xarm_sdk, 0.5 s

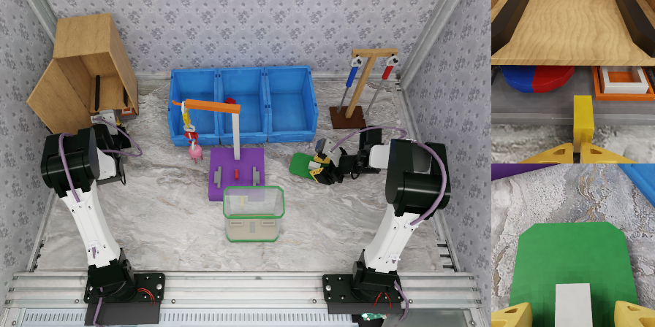R 355 -219 25, 28 76 -58, 94 -34 0, 46. L 506 424 23, 92 17 -35, 18 -98 0, 3. Camera -153 -5 943, 49 0 -87, 0 -100 0
right.set_servo_cartesian([355.5, -218.6, 25.2, 179.7, -54.4, 70.3])
right.set_gripper_position(412)
left.set_servo_cartesian([506.3, 424.2, 23.2, -179.7, -69.3, 10.2])
left.set_gripper_position(26)

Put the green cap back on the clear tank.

right.set_servo_cartesian([355.6, -218.9, 25.5, 179.5, -54.4, 70.5])
right.set_gripper_position(404)
left.set_servo_cartesian([538.4, 426.6, 17.9, -179.4, -67.8, 10.1])
left.set_gripper_position(21)
